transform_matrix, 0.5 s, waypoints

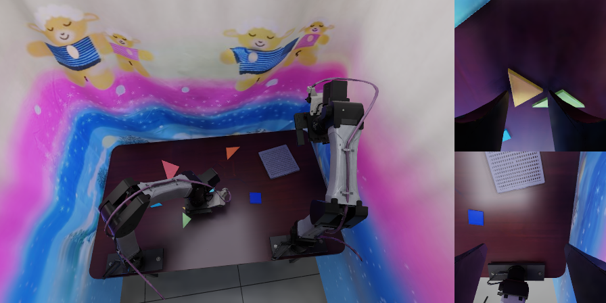R 274 -356 316, 45 0 -89, 0 -100 0, 87. L 184 97 15, 0 1 -100, -100 -5 0, 43. Camera -162 -41 1000, 53 -3 -85, -10 -100 -2
right matrix: 0.891 0.000 0.454 0.274 -0.002 -1.000 0.002 -0.356 0.454 -0.003 -0.891 0.316; gripper: 0.087
left matrix: 0.046 -0.999 -0.005 0.184 -0.999 -0.046 0.008 0.097 -0.008 0.004 -1.000 0.015; gripper: 0.043

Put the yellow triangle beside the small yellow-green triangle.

right matrix: 0.890 -0.001 0.456 0.274 -0.002 -1.000 0.002 -0.356 0.456 -0.003 -0.890 0.316
left matrix: 0.041 -0.998 0.048 0.199 -0.997 -0.045 -0.064 0.090 0.066 -0.045 -0.997 0.048; gripper: 0.040
